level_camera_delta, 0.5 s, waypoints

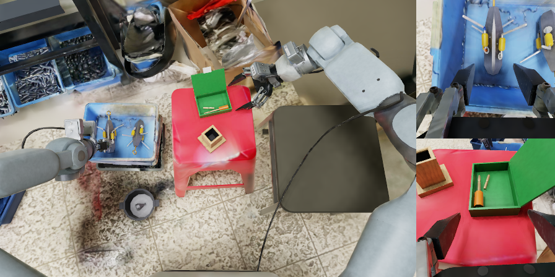R 65 842 405, -78 59 -19, -24 0 97, 84. L -378 1000 313, -5 91 41, 100 2 7, 49. Camera 1285, -1 95 31, 100 1 0

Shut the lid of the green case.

R500500500500500500501 L502493496500500499501
